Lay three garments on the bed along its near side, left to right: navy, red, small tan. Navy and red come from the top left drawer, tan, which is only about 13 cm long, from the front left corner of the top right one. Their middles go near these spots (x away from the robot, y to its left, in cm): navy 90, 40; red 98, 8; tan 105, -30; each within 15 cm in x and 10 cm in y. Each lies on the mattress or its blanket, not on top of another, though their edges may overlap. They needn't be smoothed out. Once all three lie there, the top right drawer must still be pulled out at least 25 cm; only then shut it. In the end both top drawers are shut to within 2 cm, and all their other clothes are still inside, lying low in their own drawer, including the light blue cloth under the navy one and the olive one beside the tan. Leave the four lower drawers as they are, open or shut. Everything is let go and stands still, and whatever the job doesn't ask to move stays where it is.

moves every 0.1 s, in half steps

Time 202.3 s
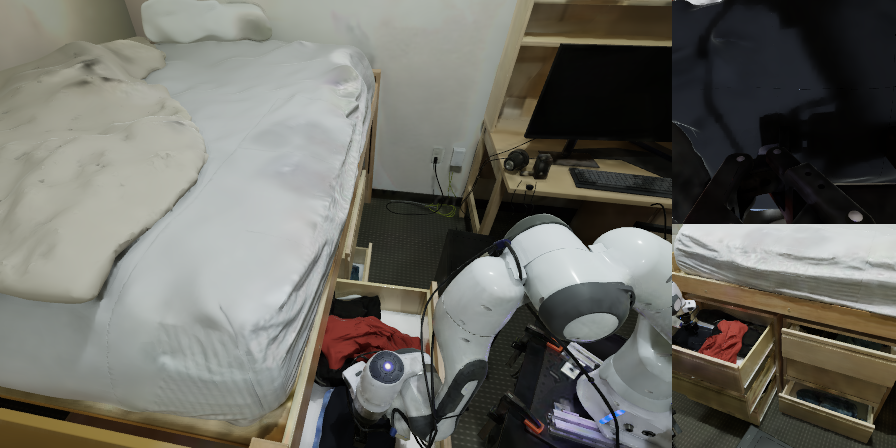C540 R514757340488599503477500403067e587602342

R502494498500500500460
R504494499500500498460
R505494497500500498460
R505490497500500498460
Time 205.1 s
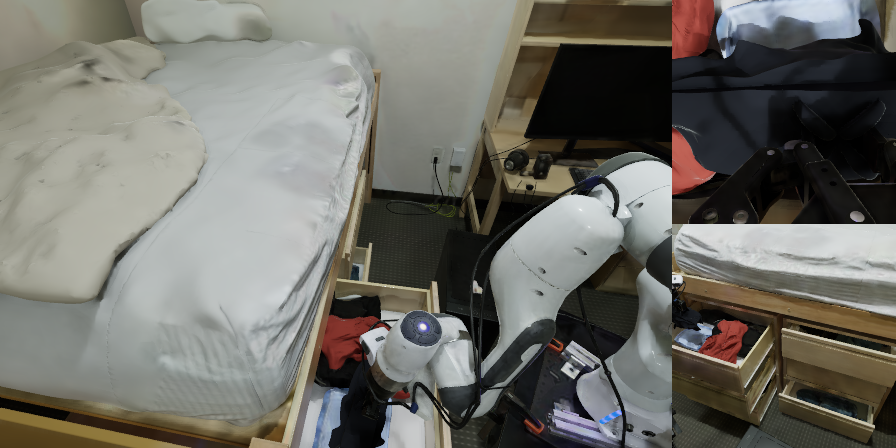C540 R517717339479598504469497405038e608571340

R496504501
R496504499
R496504499
R498478498500500502490
R500452500501496504490
R506400499501492506490
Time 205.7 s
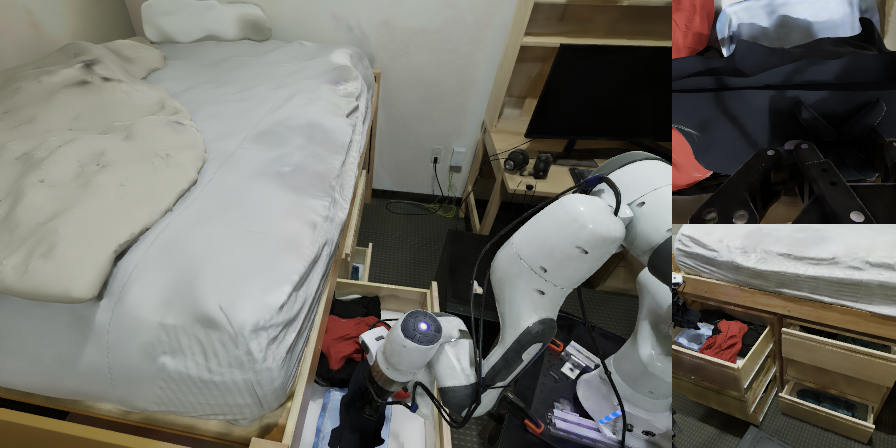C540 R516716339478597504470497405038e608571340

R514354497502488508490
R526318496504484507490
R538298498504482507490
R547292498503482505490
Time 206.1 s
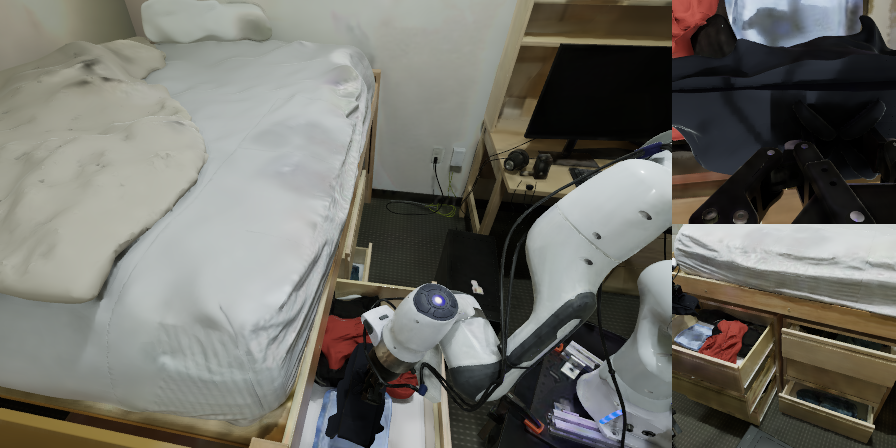C540 R515692339473596505475498403037e623560340

R551296497503480505490
R548300496503480505490
R546306494504480507490
R540308493504480507490
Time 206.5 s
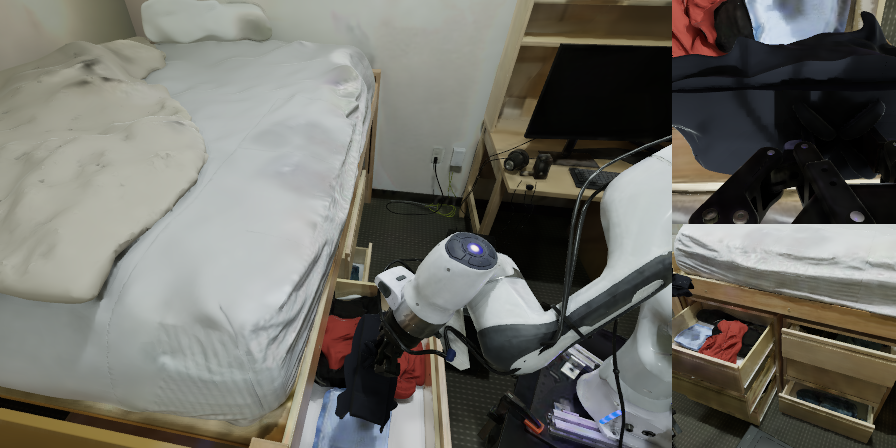C540 R519662339469595505483500402037e645551338

R535310492502482508490
R525312493502484510490
R513310493500486510490
R502308491500486510490
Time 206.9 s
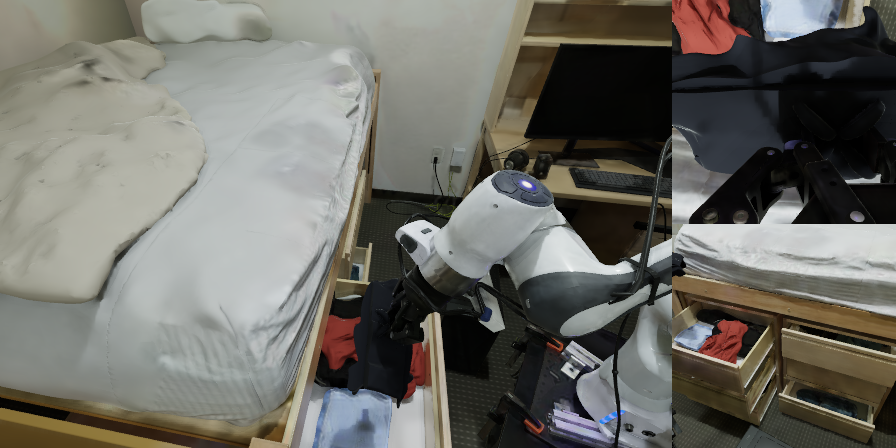C540 R522638339464593506487501401037e661549337

R492310491498488511490
R476312495499488513490
R461314498499490513490
R427330504499490513490
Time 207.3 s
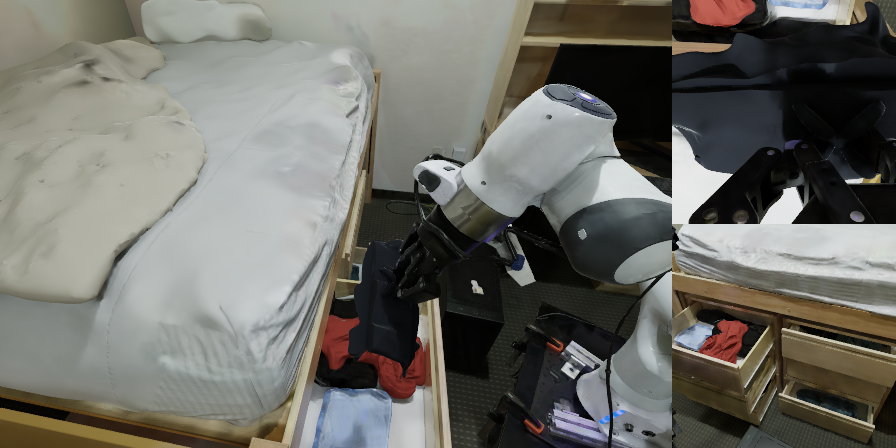C540 R521606340457590506489502401037e668549336

R397346508497490513490
R353384513496490511490
R319420517496490511490
R291464519497490507490
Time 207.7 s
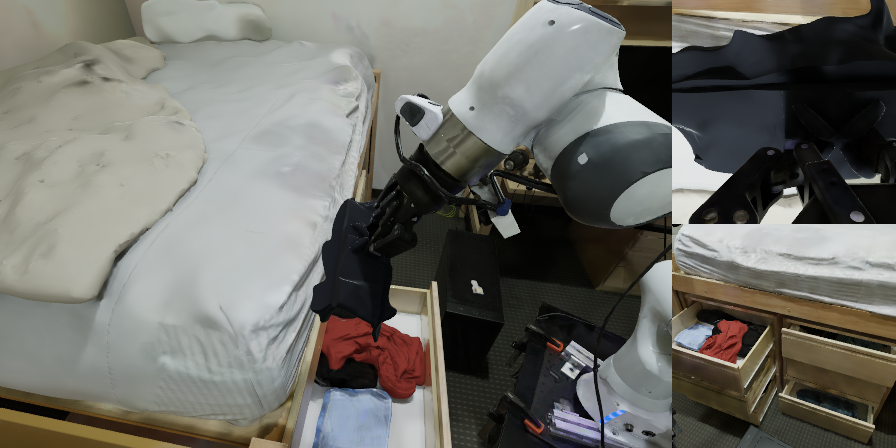C540 R506587342450586506490501400037e657550338

R278494522497490507490
R272512523499490506490
R273516527499490506490
R277514528500492510490
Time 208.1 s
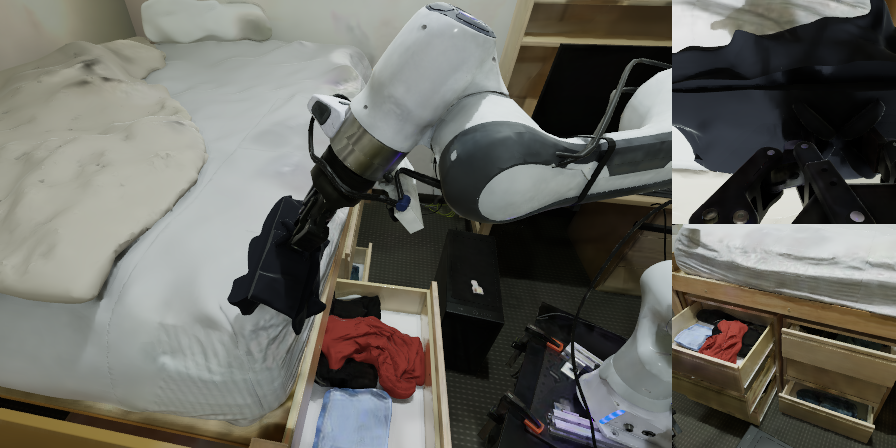C540 R482589345448585505491500400037e634555340

R281514527501492512490
R305522526501492516490
R325528524503494522490
R352532518504494526490
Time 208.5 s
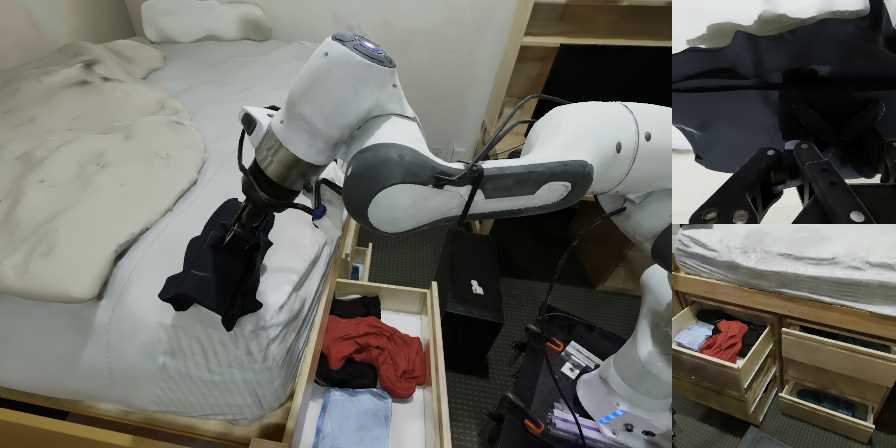C540 R454594350442582505491500400037e609571343

R370532514502494530490
R395534508504494528490
R413536506503494524490
R428532505504494520490
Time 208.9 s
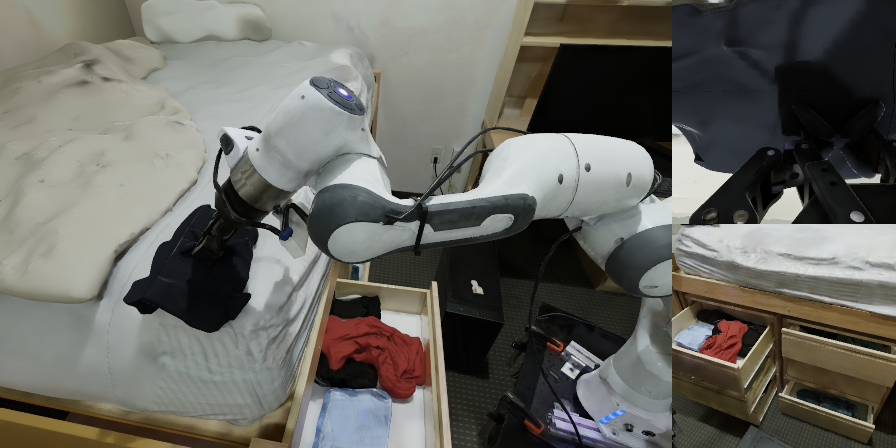C540 R440600352434575505491499400037e600579344

R436526508504496520490
R452514506503496516490
R464506504503496512490
R476500503502496508490
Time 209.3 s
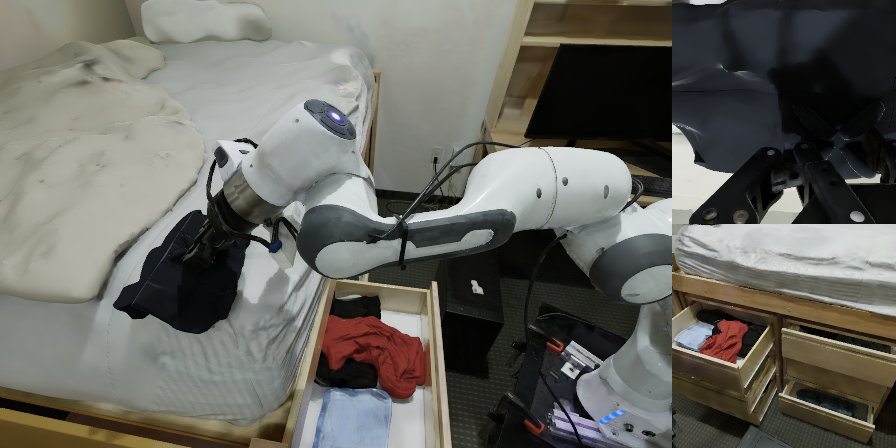C540 R436603352430572505492499400037e598583344

R480494502504496507490
R482496502503496505490
R484498501503496505490
R484502503503496505490
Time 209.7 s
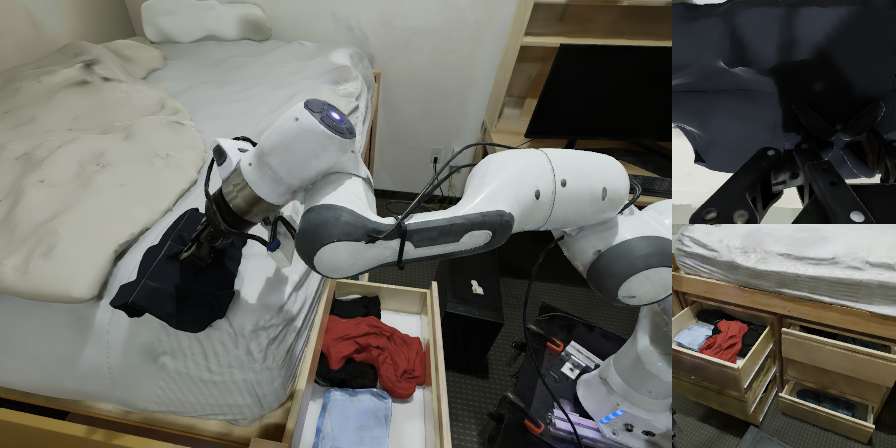C540 R435602352429570505492500400037e597584344

R488504503
R492502502
hold
hold
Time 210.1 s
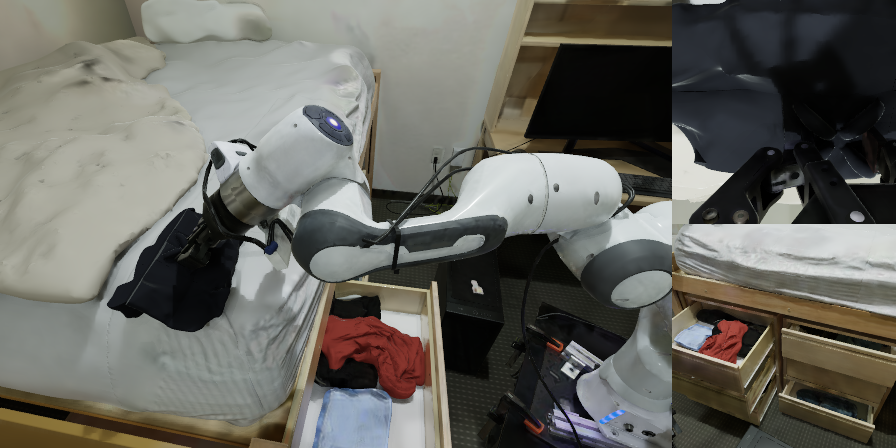C540 R433603353428569506493501400037e596585344

R503496497
R503498497
R503502497
R504502499
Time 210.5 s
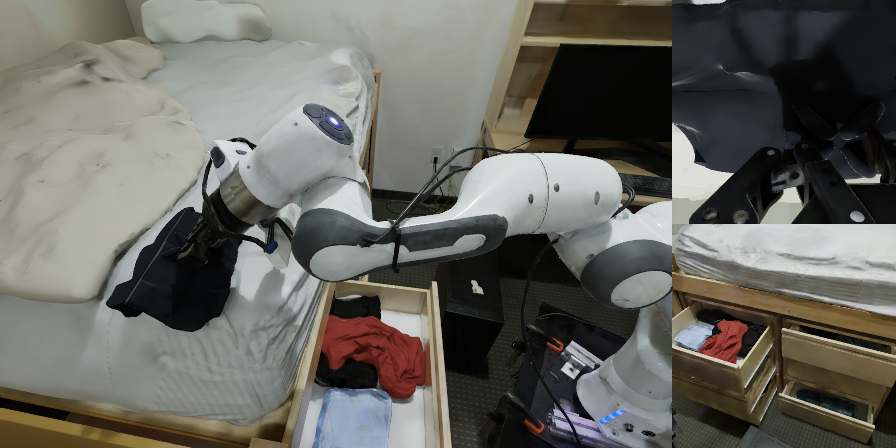C540 R433602353428569505493501400037e596585344

R504502499
R504502499
R504502499
R504502499
